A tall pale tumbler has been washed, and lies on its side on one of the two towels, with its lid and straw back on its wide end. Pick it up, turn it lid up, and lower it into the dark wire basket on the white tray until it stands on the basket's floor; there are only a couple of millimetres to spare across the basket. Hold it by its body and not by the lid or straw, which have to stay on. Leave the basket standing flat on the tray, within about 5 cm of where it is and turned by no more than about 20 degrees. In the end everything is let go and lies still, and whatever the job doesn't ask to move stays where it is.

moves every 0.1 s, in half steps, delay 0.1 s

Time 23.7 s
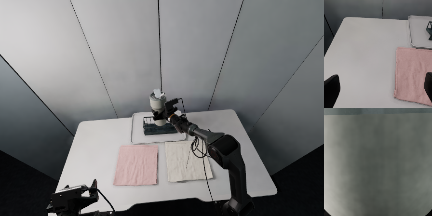C548 R491671403446531578583508555082 L418655290485551585598497519100

R500472504
R502484502
hold
R500504500
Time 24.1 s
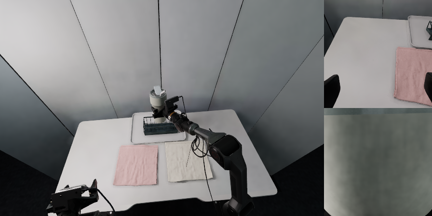C548 R491666404445526579583509555082 L418655290485551585598497519100

R500506498
R498506498
R498506498
R498504498
R500504500
R500504500
R500504500
R500504500
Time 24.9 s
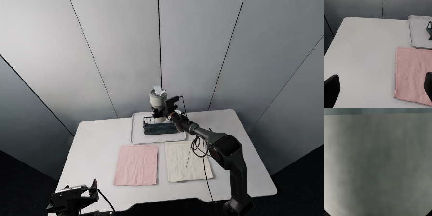C548 R491666404445526579583510555082 L418655290485551585598497519100

R502514500
R504522502502500500490
R504530502
R502538502
R502540504
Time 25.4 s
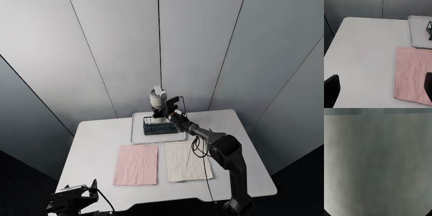C548 R491666404445525580583510555082 L418655290485551585598497519100

R502540506
R501534508
R503530510
R504530506
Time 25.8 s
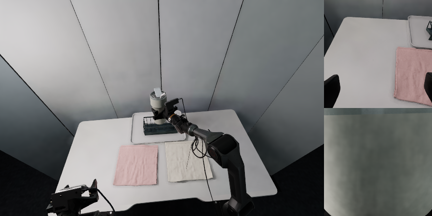C548 R491671404445525579583509555082 L418655290485551585598497519100

R502526502504502500490
R503530492514500501490
R503538482524500502490
R506548478524502500490
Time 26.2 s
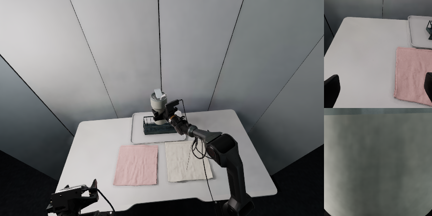C548 R491673404444521580583507556082 L418655290485551585598497519100

R503550480520502499490
R503546482516502499490
R501530488510502501490
R499524492508502501490
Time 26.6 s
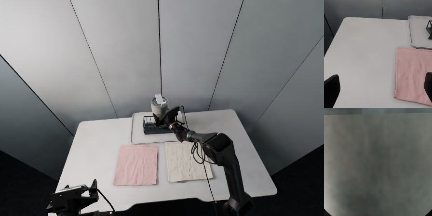C548 R492679401444512582583501556082 L418655290485551585598497519100

R498524494
R499528492
R500532494502500498490
R502534494
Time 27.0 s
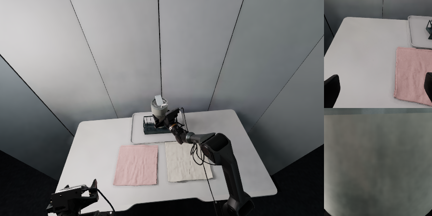C548 R492680401444509583583500556082 L418655290485551585598497519100

R502534494
R502528496
R502522496
R502518496
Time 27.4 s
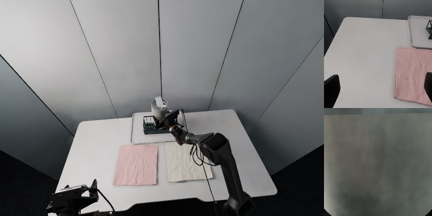C548 R492683401444509583583500556082 L418655290485551585598497519100

R502516496
R502516496
R502516496
R502516496
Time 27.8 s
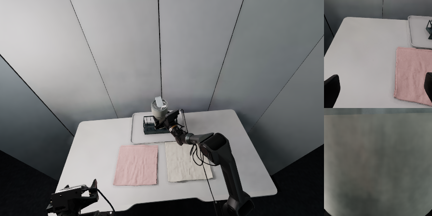C548 R492683401444509583583500556082 L418655290485551585598497519100

R502512496
R500506498
hold
hold
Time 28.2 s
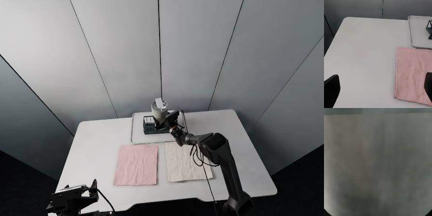C548 R492685400445510583583499556082 L418655290485551585598497519100

hold
R498500500500500500519
R498500500500500500519
R500500500500500500516
R502520498494500496500
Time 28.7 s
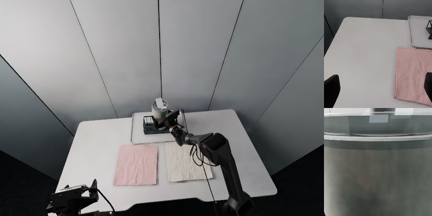C548 R492680400444504583583499556098 L418655290485551585598497519100

R502534498490500493500
R502534498490500493500
R502530498490500493500
R513524481492500495500
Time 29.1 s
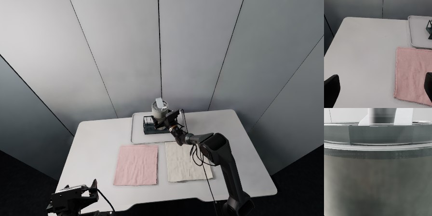C548 R492681401445505583583499555099 L418655290485551585598497519100

R525516464
R538500445
R542480439
R540470443506500504500
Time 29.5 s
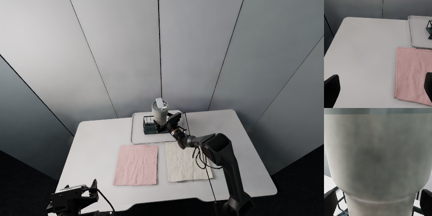C548 R496684394445511583583499556099 L418655290485551585598497519100

R527474462506500504500
R533462454
R544450441
R535456452
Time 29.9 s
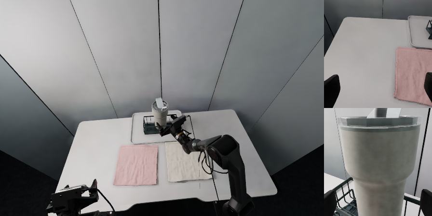C548 R501680386445510583583500556099 L418655290485551585598497519100

R520472475
R509488493
R506496496
R504496498
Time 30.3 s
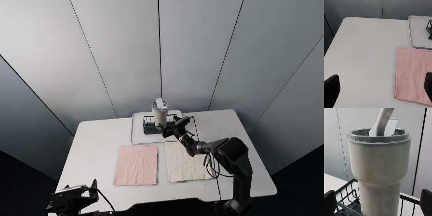C548 R504676382445509583583500556099 L418655290485551585598497519100

R504494498
R504494498
R504496498
R502498500
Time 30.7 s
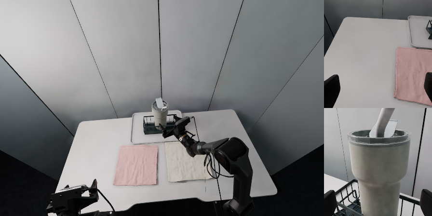C548 R504675382445508583583500556099 L418655290485551585598497519100

hold
hold
hold
hold
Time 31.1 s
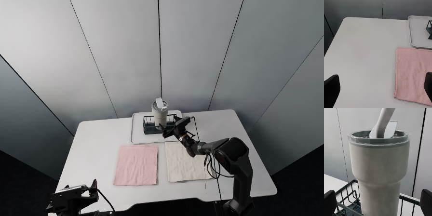C548 R505675382445507583583500556099 L418655290485551585598497519100

hold
hold
hold
hold
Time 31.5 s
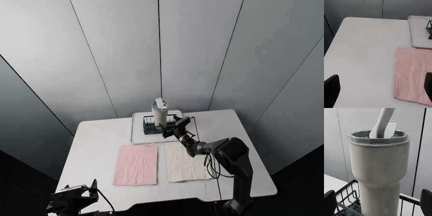C548 R505675382445507583583500556099 L418655290485551585598497519100

hold
hold
hold
hold
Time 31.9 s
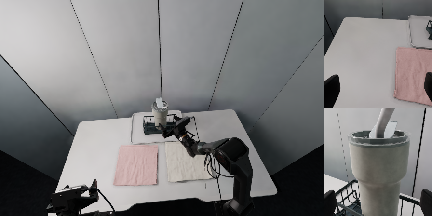C548 R505675382445507583583500556099 L418655290485551585598497519100

done
